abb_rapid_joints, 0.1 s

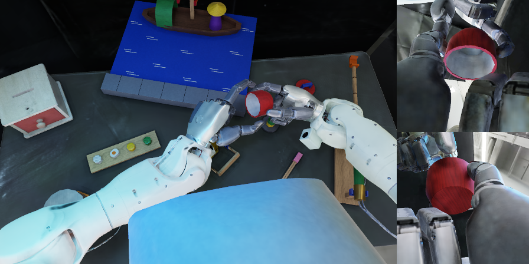R joints 41 -44 37 66 -46 38 28, 452 -139 188, -26 93 26, -84 -35 41, 59, tips -49 -62 202, -47 -133 201, -20 -77 98, -1 -80 91, 17 -86 81. L joints 53 -27 7 87 -98 -44 -6, 454 -116 193, 27 -93 -26, 90 15 41, 79, tips -58 55 199, -59 147 199, -20 75 101, 0 78 94, 18 84 83. Camera 173 44 791, 36 -4 -93, -11 -99 0
T_ROB_R: MoveAbsJ [41.2,-43.7,36.7,66.3,-46.3,38.2,28.1], vmax, fine, tool0;
T_ROB_R: g_MoveTo 58.8;
T_ROB_R: Set_thumb [-48.7,-62.1,201.7];
T_ROB_R: Set_index [-47.3,-133.0,201.1];
T_ROB_R: Set_middle [-20.2,-76.9,98.3];
T_ROB_R: Set_ring [-0.6,-80.0,91.4];
T_ROB_R: Set_little [16.8,-86.3,80.9];
T_ROB_L: MoveAbsJ [53.3,-27.3,6.6,87.3,-97.6,-43.9,-6.0], vmax, fine, tool0;
T_ROB_L: g_MoveTo 79.3;
T_ROB_L: Set_thumb [-58.3,54.9,199.3];
T_ROB_L: Set_index [-59.0,146.9,198.6];
T_ROB_L: Set_middle [-20.3,75.3,100.6];
T_ROB_L: Set_ring [0.5,77.8,94.5];
T_ROB_L: Set_little [18.3,83.9,82.9];

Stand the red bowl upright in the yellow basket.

T_ROB_R: MoveAbsJ [40.8,-43.5,37.2,66.3,-46.6,38.4,27.9], vmax, fine, tool0;
T_ROB_R: g_MoveTo 15.8;
T_ROB_R: Set_thumb [-48.7,-62.0,201.7];
T_ROB_R: Set_index [-47.2,-132.7,201.1];
T_ROB_L: MoveAbsJ [52.2,-25.9,7.8,86.2,-98.5,-43.0,-5.7], vmax, fine, tool0;
T_ROB_L: g_MoveTo 82.3;
T_ROB_L: Set_thumb [-58.3,54.9,199.4];
T_ROB_L: Set_index [-58.9,146.7,198.6];
